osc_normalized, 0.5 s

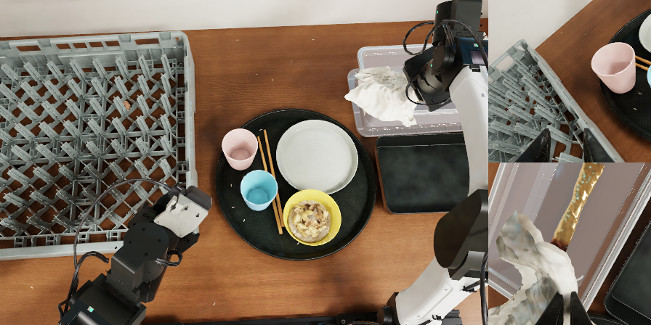R 446 -342 193, 39 -21 -90, -86 -42 -28, 6. L 244 130 209, 87 -26 -41, -45 -77 -45, 23. Camera 28 28 885, 37 -1 -93, -5 -100 0

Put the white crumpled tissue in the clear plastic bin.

[0.244, -0.306, 0.016, -0.108, -0.055, 0.220, 1.00, 0.000, 0.000, 0.000, 0.000, 0.000, 0.000, 0.52]
